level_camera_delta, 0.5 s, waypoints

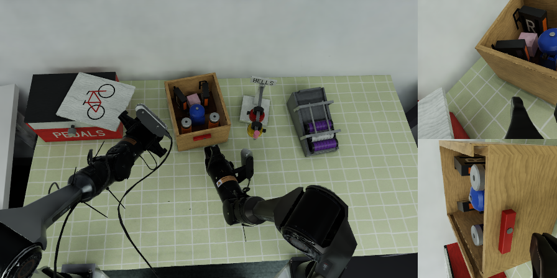R 34 829 342, -30 43 85, 14 90 -41, 0. L -114 751 391, 30 55 78, 71 42 -57, 32. Camera 909, 4 91 42, 100 -4 0

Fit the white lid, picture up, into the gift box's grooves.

R500500500 L469513442523503532501
